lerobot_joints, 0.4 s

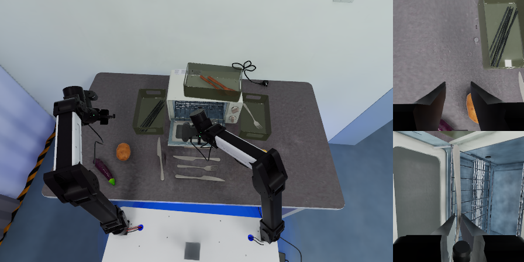R joints 40 116 89 -16 16 -64, 454 13 126, 70 24 -67, 69 0 72, 6. L joints 20 98 96 -61 10 19, 398 418 205, 47 -1 -88, 0 -100 0, 34. Camera -90 8 939, 52 0 -85, 4 -100 2
{"right_j1.pos": 40.3, "right_j2.pos": 116.4, "right_j3.pos": 88.6, "right_j4.pos": -16.2, "right_j5.pos": 15.8, "right_j6.pos": -63.7, "right_grip.pos": 7, "left_j1.pos": 20.3, "left_j2.pos": 98.4, "left_j3.pos": 96.3, "left_j4.pos": -60.7, "left_j5.pos": 9.7, "left_j6.pos": 18.5, "left_grip.pos": 39}

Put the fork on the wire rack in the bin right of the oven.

{"right_j1.pos": 39.2, "right_j2.pos": 113.7, "right_j3.pos": 86.2, "right_j4.pos": -17.4, "right_j5.pos": 15.5, "right_j6.pos": -61.1, "right_grip.pos": 0, "left_j1.pos": 20.3, "left_j2.pos": 98.4, "left_j3.pos": 96.3, "left_j4.pos": -60.7, "left_j5.pos": 9.7, "left_j6.pos": 18.5, "left_grip.pos": 40}
